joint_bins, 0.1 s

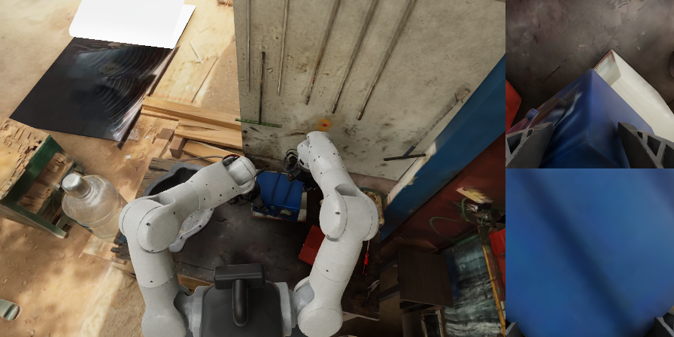R joints -120 77 94 -86 67 -29 57, 459 -221 286, 2 12 -99, 84 53 8, 60. L joints 121 88 -129 -96 43 -46 17, 397 -53 291, 13 -21 -97, 85 52 0, 49. Camera -99 -34 1329, 52 -1 -86, -4 -100 -1

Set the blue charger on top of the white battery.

125 126 130 133 127 128 129 157 131 130 128 134 130 126 130 125
